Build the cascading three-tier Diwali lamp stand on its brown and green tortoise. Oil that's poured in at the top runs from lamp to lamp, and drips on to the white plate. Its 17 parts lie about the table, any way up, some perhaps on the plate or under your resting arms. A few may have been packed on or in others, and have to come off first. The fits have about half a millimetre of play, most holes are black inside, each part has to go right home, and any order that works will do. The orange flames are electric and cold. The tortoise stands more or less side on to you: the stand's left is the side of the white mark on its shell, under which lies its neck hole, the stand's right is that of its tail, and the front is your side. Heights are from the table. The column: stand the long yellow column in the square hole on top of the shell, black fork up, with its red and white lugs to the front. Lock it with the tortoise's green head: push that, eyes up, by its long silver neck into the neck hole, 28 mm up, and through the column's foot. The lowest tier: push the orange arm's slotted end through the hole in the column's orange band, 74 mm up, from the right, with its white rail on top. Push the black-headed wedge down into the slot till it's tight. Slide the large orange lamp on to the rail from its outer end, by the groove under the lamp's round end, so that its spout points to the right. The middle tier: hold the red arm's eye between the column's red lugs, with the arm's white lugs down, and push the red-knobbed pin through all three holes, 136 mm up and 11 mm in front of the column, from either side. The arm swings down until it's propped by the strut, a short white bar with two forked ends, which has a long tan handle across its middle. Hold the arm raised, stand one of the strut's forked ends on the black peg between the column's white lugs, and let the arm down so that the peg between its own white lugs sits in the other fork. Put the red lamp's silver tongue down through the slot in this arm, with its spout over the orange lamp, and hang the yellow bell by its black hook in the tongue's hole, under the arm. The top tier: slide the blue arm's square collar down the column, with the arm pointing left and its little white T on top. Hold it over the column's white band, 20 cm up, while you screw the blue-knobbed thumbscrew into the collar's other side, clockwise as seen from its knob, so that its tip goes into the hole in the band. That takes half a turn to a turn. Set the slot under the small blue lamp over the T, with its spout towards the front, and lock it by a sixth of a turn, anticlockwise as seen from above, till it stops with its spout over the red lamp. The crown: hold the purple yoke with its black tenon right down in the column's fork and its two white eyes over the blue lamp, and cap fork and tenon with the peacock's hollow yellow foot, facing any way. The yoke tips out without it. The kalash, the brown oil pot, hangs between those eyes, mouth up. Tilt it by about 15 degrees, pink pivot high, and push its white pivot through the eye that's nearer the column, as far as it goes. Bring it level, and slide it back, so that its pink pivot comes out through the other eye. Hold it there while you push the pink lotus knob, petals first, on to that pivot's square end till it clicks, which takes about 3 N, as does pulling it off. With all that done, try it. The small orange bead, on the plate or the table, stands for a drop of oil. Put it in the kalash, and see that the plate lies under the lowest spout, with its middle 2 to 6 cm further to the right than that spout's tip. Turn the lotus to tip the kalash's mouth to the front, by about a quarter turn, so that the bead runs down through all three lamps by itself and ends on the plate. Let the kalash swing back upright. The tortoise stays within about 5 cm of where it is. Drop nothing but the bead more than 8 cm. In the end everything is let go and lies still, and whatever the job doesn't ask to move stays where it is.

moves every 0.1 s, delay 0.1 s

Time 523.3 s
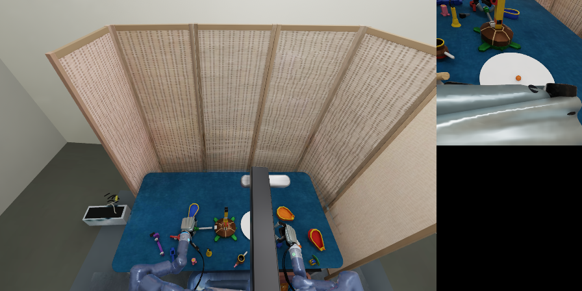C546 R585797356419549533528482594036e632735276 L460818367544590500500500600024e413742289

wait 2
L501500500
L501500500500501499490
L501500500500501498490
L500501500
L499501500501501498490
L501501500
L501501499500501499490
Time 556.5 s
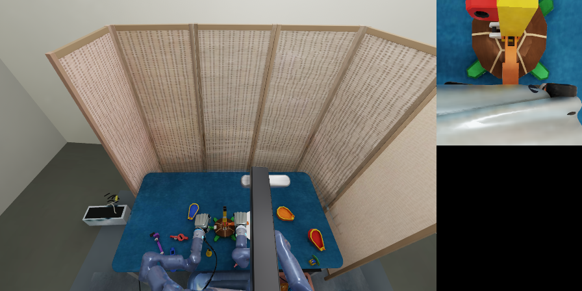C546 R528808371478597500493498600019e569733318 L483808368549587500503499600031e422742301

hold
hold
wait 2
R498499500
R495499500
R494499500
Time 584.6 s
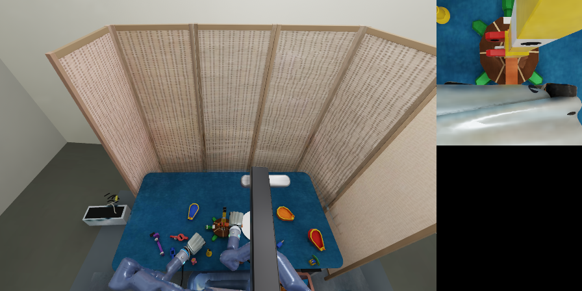C546 R520798368476597507504494600027e549717316 L465817338500600499571500570034e405727291

L501514499
L501511499
L501507501500501500485
L501505503500501500485
L501503503500500500486
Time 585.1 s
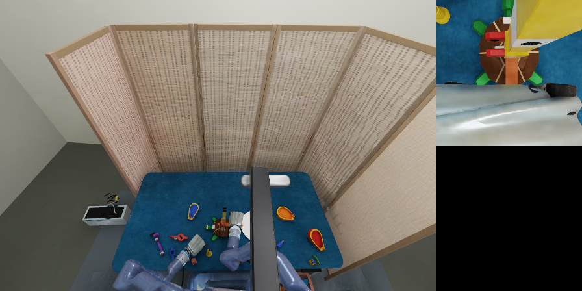C546 R520798368476597507504494600027e549717316 L465823338500600499572500570029e407731291

L502502503500500500493
L501501502
hold
L501500501500500500485
L501500501500500500485
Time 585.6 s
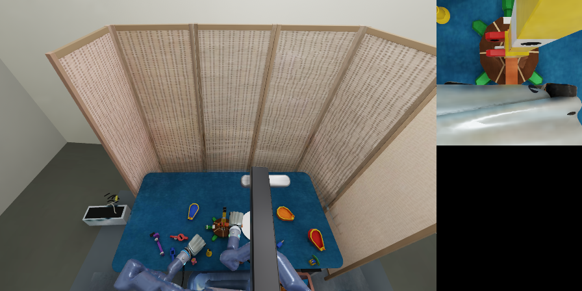C546 R520798368476597507504494600027e549717316 L465824338500600499571501570017e408732291

L501500501500501500489
L501500501500501501489
L500500500501500501489
hold
hold
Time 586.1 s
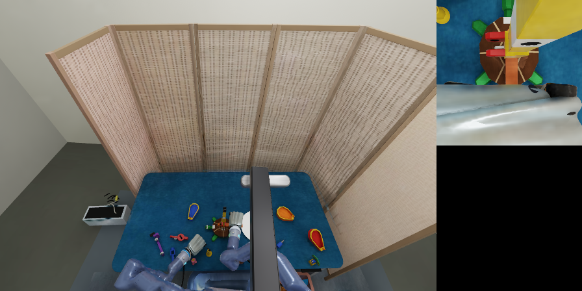C546 R520798368476597507504494600027e549717316 L466824339500600499572501569015e408732292

L500494500
L500490500
L499482501
L499477501
L499485501
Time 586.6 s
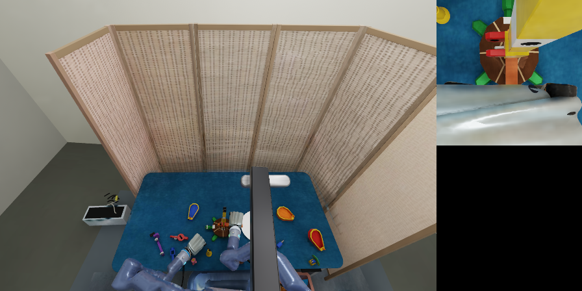C546 R520798368476597507504494600027e549717316 L466820338500600499572501570015e406729291

L499495501
hold
hold
R515500501 L505488505497498494490
R530500501 L510476509495495488490
R528500501 L507479510497496491490
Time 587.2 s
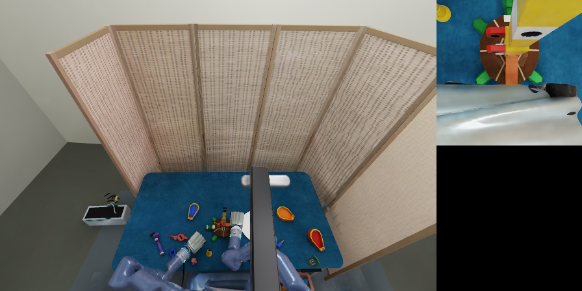C546 R523798368475597506503494600027e551716317 L467813339507600496570498572015e405724292

R527499501 L507482509497496491490
R532500501 L510479510495495488490
R528500502 L508482509497496491490
R527500502 L507484508496496491490
R531500501 L510483509494494487490
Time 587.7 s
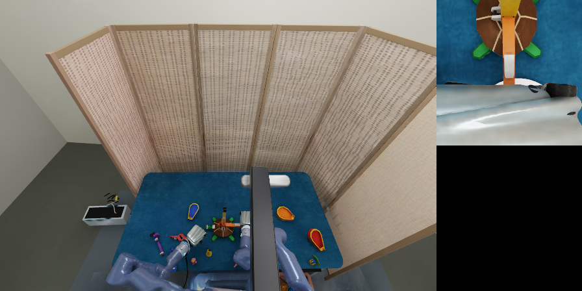C546 R537797369476597507503494600027e561714321 L471804344526596490563491577015e404719294

R528500501 L507486509497496491490
R511500500 L508487509497496490490
L511484511494494486490
Re505503500 L512483514494493485490
Re505503500 L512485513494493485490
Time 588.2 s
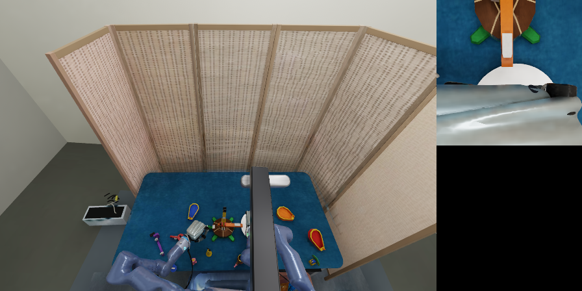C546 R545797369476597507504494600027e566713322 L476796349548586485552486584015e404718295

L514486512494493485490
L514487513494494485490
L514489513493494484490
L513491513494493485490
L513492512494493485490
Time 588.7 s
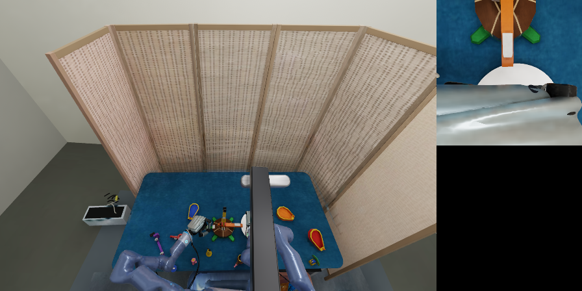C546 R545797369476597507504494600027e567713322 L483789355572567483537484592015e405720296

L513492512493493484490
L512494513493493484490
L514495512493493484490
L514497512494493484490
L514498512494493484490
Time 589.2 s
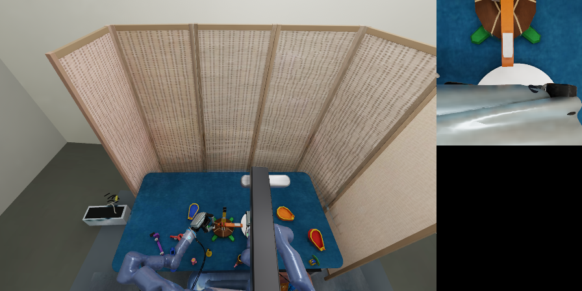C546 R545797369476597507504494600027e567713322 L490785361590541487520487597015e409728297

L514501513493493485490
L514503513493492484490
L513506511494493485490
L511507508495495488490
L508506507496496491490
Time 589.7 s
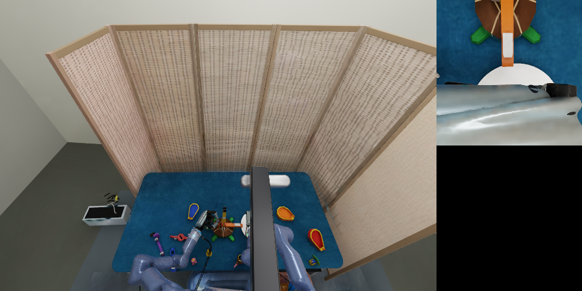C546 R545797369476597507504494600027e567713322 L496787367599513495505495600015e415737297

L506503504498498495490
L504504502499499497490
L502505502
L502507502499499498490
L503506501
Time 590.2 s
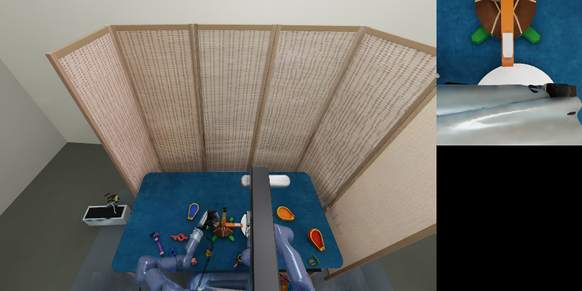C546 R545797369476597507504494600027e567713322 L498789369600505498502498600015e418742297

L503507501499499499490
L503506501500499498490
L502503501
L501501499
hold
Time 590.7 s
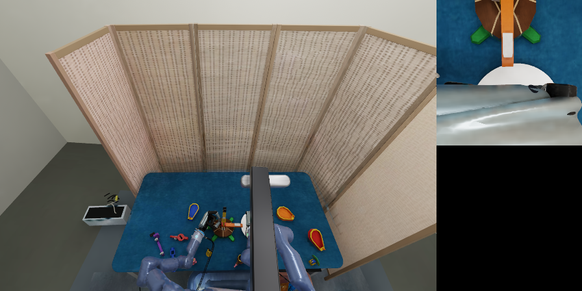C546 R545797369476597507504494600027e567713322 L499791370600502500500499600015e421744297

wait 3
L501502499
L501504498501501500490
L501505499
L500506499
L501505500
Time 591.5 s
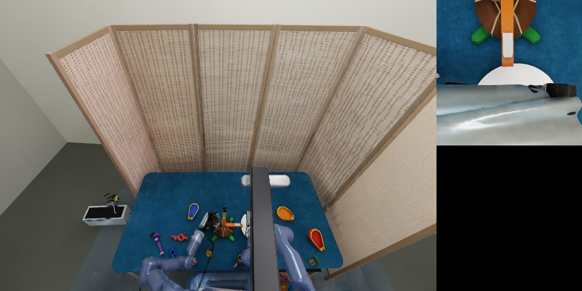C546 R545797369476597507504494600027e567713322 L499793369600502499501498600015e422745296

L501504500
L501503500
L501503500
L501504500
L501505500
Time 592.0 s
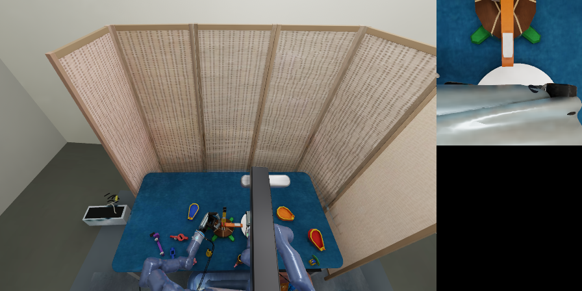C546 R545797369476597507504494600027e567713322 L499795369600502499501498600015e423746296

L501506500
L500506501
L500506501
L501507500
L501507500
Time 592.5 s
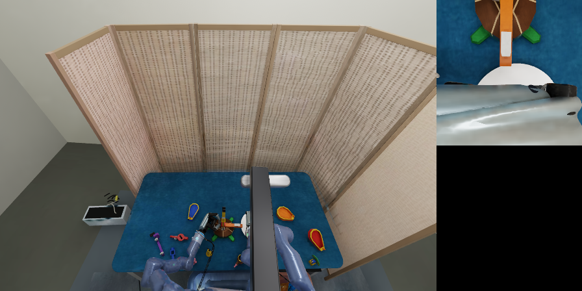C546 R545797369476597507504494600027e567713322 L499798369600502499501498600015e425748296

L501505500
L500503500
L500503500
L500503501
L500502500
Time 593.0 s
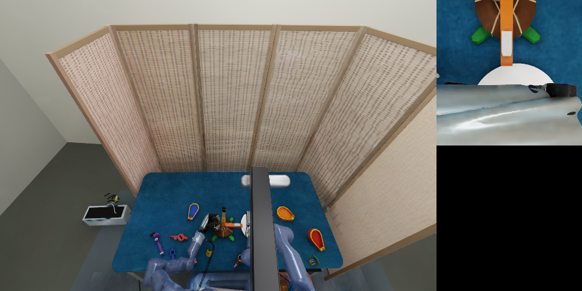C546 R545797369476597507504494600027e567714322 L499800369600502499501498600015e427749296

hold
hold
L500503500
L500505500
L500506500
L500506500
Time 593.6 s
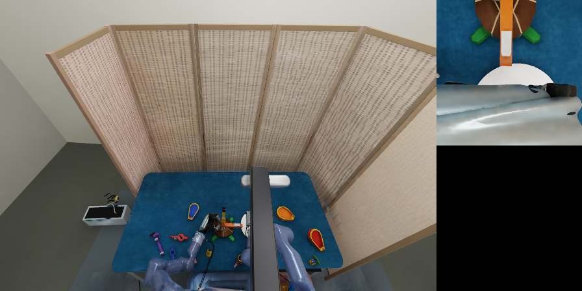C546 R545797369476597507504494600027e567714322 L499800369600501499501497600015e427750296

L499507500
L499508500
L499509500
L499510500
L500500500500500500490
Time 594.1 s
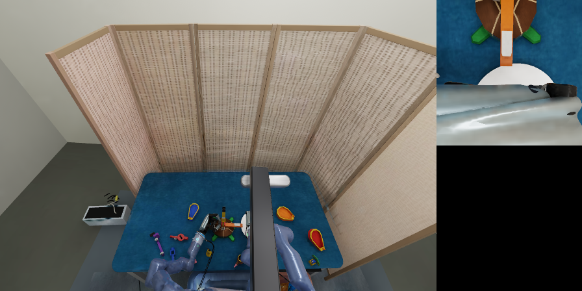C546 R545797369476597507504494600027e567714322 L499801370600500499501496600015e429750296

hold
hold
hold
hold
L500501500500500500517
L500501501500500500517
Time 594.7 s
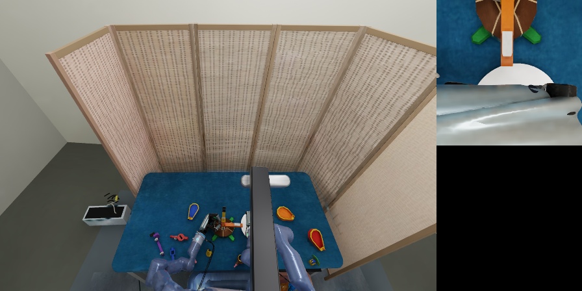C546 R545797369476597507504494600027e567714322 L500801370600500499501496600015e429750296

L500501501500500500513
hold
L495496499
L489493498
L476489499
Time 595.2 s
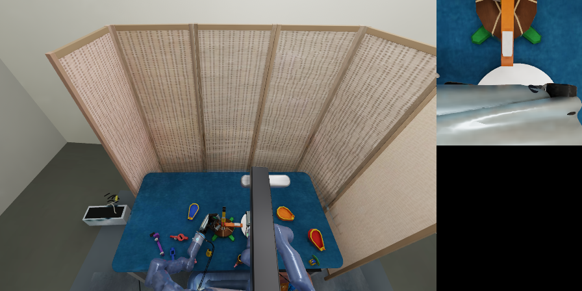C546 R545797369476597507504494600027e567714322 L499801369600500499501496600022e428750296

L468485500500500501500
L476490501
L476498497501500509540
L471503492501500516540
L462504493500499519522
